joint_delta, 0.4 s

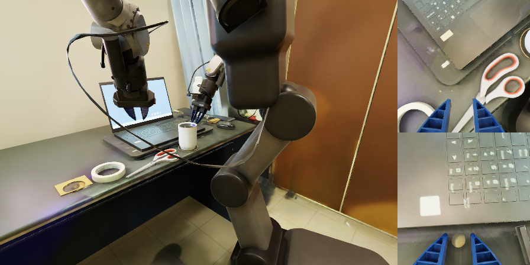R joints -47 -76 86 -94 59 -20 17, 319 -252 31, 20 49 -85, 93 -37 0, 23. L joints -65 95 -89 -135 -120 -27 -104, 301 185 175, 30 -44 -85, -82 -57 1, 22. Camera -188 720 378, 42 -84 -35, -90 -44 0

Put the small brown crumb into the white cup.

R502502501501502503499501 L502524486517535546552499
